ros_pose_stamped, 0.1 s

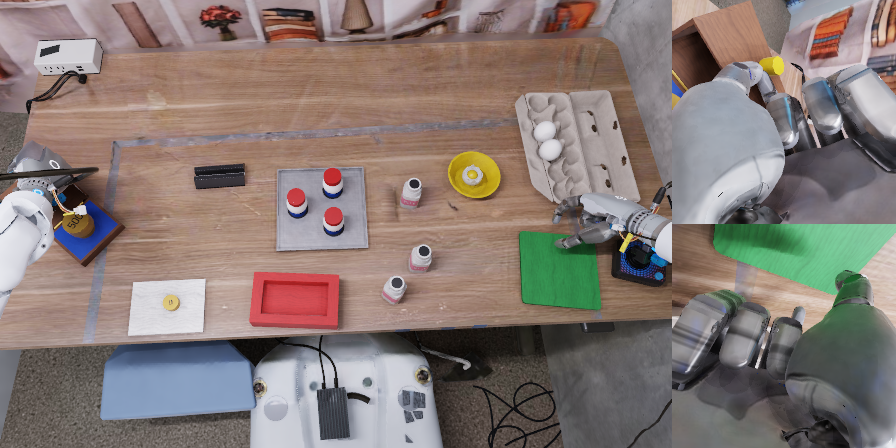R 453 -460 55, -15 36 -92, -94 22 25, 46, tips -55 -135 233, -51 -191 233, -19 -137 131, 1 -142 128, 18 -151 119. L 576 593 136, 13 84 -53, 99 -10 9, 0, tips -69 162 214, -73 167 217, -42 139 132, -21 145 131, -2 149 119. Camera 102 24 1036, 37 -2 -93, -6 -100 0
right_pose: {position: {x: 0.4530, y: -0.4600, z: 0.0551}, orientation: {x: -0.592, y: 0.781, z: 0.194, w: 0.048}}
right_gripper: {position: 0.0459}
right_thumb: {thumb_x: -0.0545, thumb_y: -0.1354, thumb_z: 0.2329}
right_index: {index_x: -0.0506, index_y: -0.1912, index_z: 0.2333}
right_middle: {middle_x: -0.0190, middle_y: -0.1375, middle_z: 0.1311}
right_ring: {ring_x: 0.0007, ring_y: -0.1420, ring_z: 0.1283}
right_little: {little_x: 0.0181, little_y: -0.1506, little_z: 0.1190}
left_pose: {position: {x: 0.5761, y: 0.5927, z: 0.1362}, orientation: {x: -0.633, y: -0.603, z: -0.384, w: 0.297}}
left_gripper: {position: 0.0000}
left_thumb: {thumb_x: -0.0693, thumb_y: 0.1621, thumb_z: 0.2142}
left_index: {index_x: -0.0726, index_y: 0.1674, index_z: 0.2170}
left_middle: {middle_x: -0.0417, middle_y: 0.1386, middle_z: 0.1316}
left_ring: {ring_x: -0.0207, ring_y: 0.1447, ring_z: 0.1314}
left_little: {little_x: -0.0017, little_y: 0.1492, little_z: 0.1193}

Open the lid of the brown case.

right_pose: {position: {x: 0.4543, y: -0.4604, z: 0.0565}, orientation: {x: -0.591, y: 0.781, z: 0.195, w: 0.051}}
right_gripper: {position: 0.0490}
right_thumb: {thumb_x: -0.0545, thumb_y: -0.1355, thumb_z: 0.2329}
right_index: {index_x: -0.0503, index_y: -0.1905, index_z: 0.2332}
right_middle: {middle_x: -0.0190, middle_y: -0.1374, middle_z: 0.1313}
left_pose: {position: {x: 0.5807, y: 0.5983, z: 0.1380}, orientation: {x: -0.630, y: -0.607, z: -0.383, w: 0.297}}
left_thumb: {thumb_x: -0.0693, thumb_y: 0.1620, thumb_z: 0.2142}
left_index: {index_x: -0.0725, index_y: 0.1673, index_z: 0.2170}
left_middle: {middle_x: -0.0417, middle_y: 0.1386, middle_z: 0.1315}
